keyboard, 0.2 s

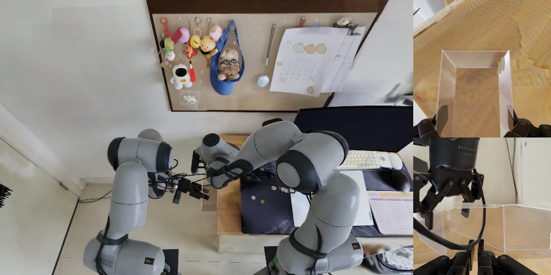R -5 1137 530, -1 100 1, 8 -1 100, 10. L -25 1232 467, 92 29 -28, -2 72 69, 81. Camera 1159, -2 83 56, 100 3 0

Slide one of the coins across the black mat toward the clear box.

R> d27 r5 w1 l2 L> x40
